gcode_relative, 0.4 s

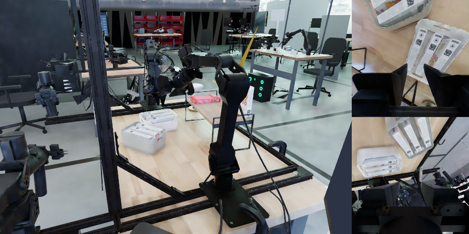R -68 -69 267, -41 62 -67, -91 -27 31, 44. L -38 133 156, 12 -24 -96, -36 90 -26, 35. Camera -385 -1024 572, 33 87 -38, 94 -35 0

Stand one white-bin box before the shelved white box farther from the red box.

T1 G91 G1 X-1.1 Y-0.5 Z0.6 A0.0 B0.0 C-0.2 S43.9
T2 G91 G1 X-13.7 Y-15.8 Z-33.0 A15.8 B-6.3 C-13.6 S34.4
